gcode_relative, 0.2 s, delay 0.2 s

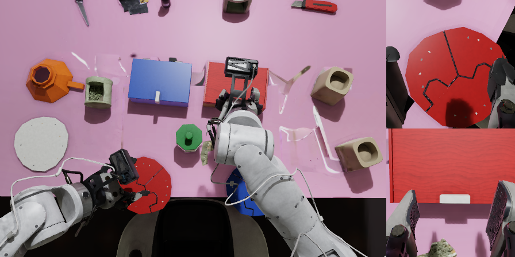R 460 -103 118, 64 -6 -77, -10 -100 0, 64. L 248 138 103, 33 -64 -69, -87 -50 5, 70. Camera 229 3 925, 17 0 -98, 2 -100 0

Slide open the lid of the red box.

T1 G91 G1 X-0.9 Y-0.6 Z-0.8 A0.2 B0.1 C0.0 S63.9
T2 G91 G1 X0.0 Y0.0 Z0.0 A0.0 B0.0 C0.0 S70.2
